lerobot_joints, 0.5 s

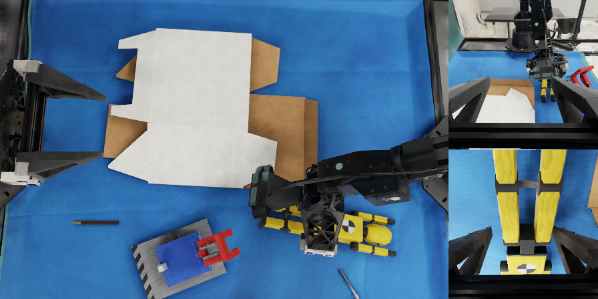R joints 10 12 33 22 52 2, -111 -167 39, -28 -13 -95, 96 -14 -26, 68. L joints 0 -54 68 0 -10 0, 0 179 307, 0 -100 -6, -100 0 1, 68. Camera -129 24 789, 20 -2 -98, 1 -100 2
{"right_j1.pos": 9.8, "right_j2.pos": 12.1, "right_j3.pos": 32.6, "right_j4.pos": 21.9, "right_j5.pos": 52.5, "right_j6.pos": 2.1, "right_grip.pos": 100, "left_j1.pos": 0.4, "left_j2.pos": -54.4, "left_j3.pos": 67.7, "left_j4.pos": -0.3, "left_j5.pos": -9.7, "left_j6.pos": -0.3, "left_grip.pos": 100}

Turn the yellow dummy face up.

{"right_j1.pos": 9.8, "right_j2.pos": 13.1, "right_j3.pos": 33.4, "right_j4.pos": 21.9, "right_j5.pos": 52.2, "right_j6.pos": 1.8, "right_grip.pos": 100, "left_j1.pos": 0.4, "left_j2.pos": -54.4, "left_j3.pos": 67.7, "left_j4.pos": -0.3, "left_j5.pos": -9.7, "left_j6.pos": -0.3, "left_grip.pos": 100}
